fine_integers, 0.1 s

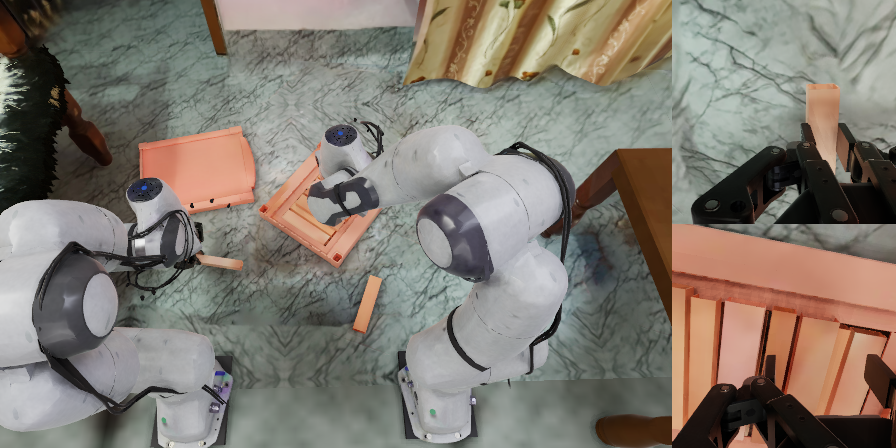R 433 -62 89, 1 1 -100, -89 45 -1, 69. L 308 314 80, -1 -2 -100, 98 -22 -1, 23. Camera -129 -30 1114, 46 -3 -89, -3 -100 2
43271,-6241,8950,-16413,26596,18,6899,30755,31362,7969,24472,19626,-342,2253

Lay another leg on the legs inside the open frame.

41146,-6904,9555,-19422,24539,706,7980,32596,28396,10453,24975,18981,-35,2
